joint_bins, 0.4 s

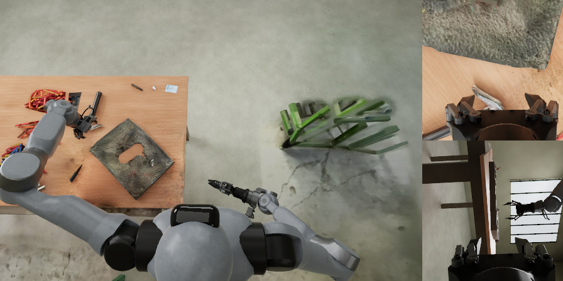R joints -76 40 -10 100 -77 25 32, 268 -11 22, 35 94 -1, 4 0 100, 58. L joints 123 29 -55 -65 2 -29 42, 520 600 71, 17 11 -98, -84 53 -8, 85. Camera 28 -38 1190, 37 2 -93, 1 -100 -2

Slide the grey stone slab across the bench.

144 134 113 117 100 149 143 163 136 130 135 112 164 133 106 243
